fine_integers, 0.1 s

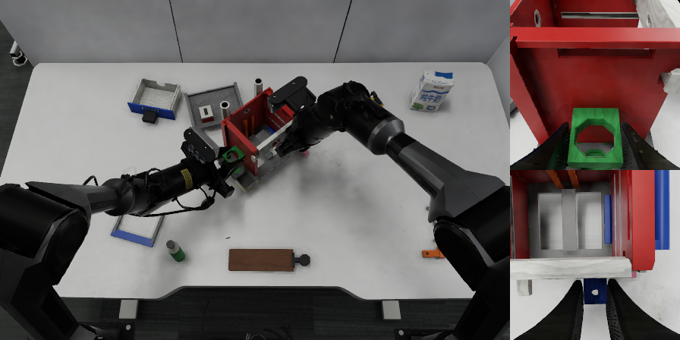R 390 -57 138, 27 25 -93, 67 -75 -1, 16. L 367 72 94, 58 -65 -49, -75 -66 0, 32. Camera -14 16 840, 43 1 -90, 2 -100 0
39041,-5678,13792,-27613,-10506,-5216,1572,36675,7161,9412,21947,-9856,12796,3190

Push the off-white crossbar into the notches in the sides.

39707,-5008,14276,-27444,-10286,-5578,0,36667,7162,9412,21946,-9860,12795,0
